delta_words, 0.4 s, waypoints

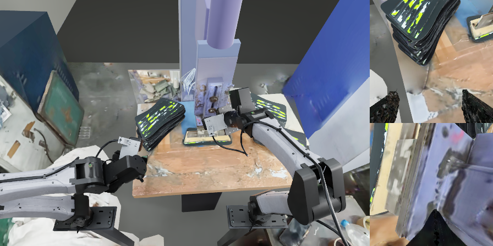R 135 700 507, -32 77 56, -31 -64 70, 0. L -163 707 347, 20 65 74, 97 0 -26, 62. Camera 853, 0 82 57, 100 0 0

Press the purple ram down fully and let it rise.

R left 1 up 22 away 2 tipnear 1 tipright 1 L right 59 down 35 away 32 tipaway 3 cw 4 tipright 3 close 1
